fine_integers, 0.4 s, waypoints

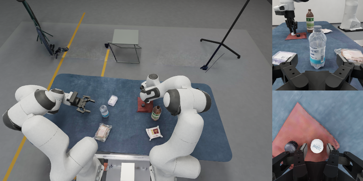R 542 -169 33, -2 1 -100, 63 -77 -2, 44. L 424 296 112, -18 -95 -26, -98 19 0, 85. Camera -115 -35 1162, 56 -2 -83, 1 -100 3
54232,-16914,3278,-29442,-10535,285,4414,42434,29627,11232,12418,-15014,9493,8479

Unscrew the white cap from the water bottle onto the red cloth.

55010,-16712,2550,-29624,-10457,93,4408,42514,29196,11368,12379,-14910,9553,8455
